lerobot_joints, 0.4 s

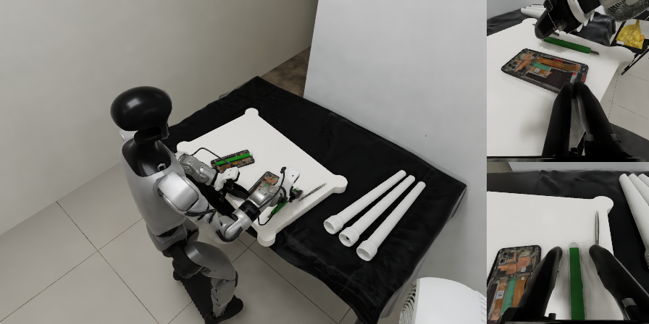R joints -26 -26 6 6 26 46 3, 401 -170 69, 82 16 -55, 19 -98 0, 38. L joints -16 15 -49 -15 -22 38 9, 252 -87 58, 57 -68 -45, -77 -64 -1, 0. Camera -189 -674 1015, 40 55 -73, 81 -59 0
{"right_j1.pos": -25.7, "right_j2.pos": -26.4, "right_j3.pos": 6.1, "right_j4.pos": 5.9, "right_j5.pos": 26.1, "right_j6.pos": 46.3, "right_j7.pos": 2.6, "right_grip.pos": 55, "left_j1.pos": -16.1, "left_j2.pos": 14.8, "left_j3.pos": -49.4, "left_j4.pos": -15.4, "left_j5.pos": -22.1, "left_j6.pos": 38.0, "left_j7.pos": 8.6, "left_grip.pos": 0}

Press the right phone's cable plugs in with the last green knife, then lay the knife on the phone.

{"right_j1.pos": -25.2, "right_j2.pos": -26.0, "right_j3.pos": 6.9, "right_j4.pos": 9.7, "right_j5.pos": 25.0, "right_j6.pos": 42.0, "right_j7.pos": 4.2, "right_grip.pos": 55, "left_j1.pos": -16.3, "left_j2.pos": 14.8, "left_j3.pos": -49.2, "left_j4.pos": -15.3, "left_j5.pos": -22.8, "left_j6.pos": 39.3, "left_j7.pos": 8.4, "left_grip.pos": 0}
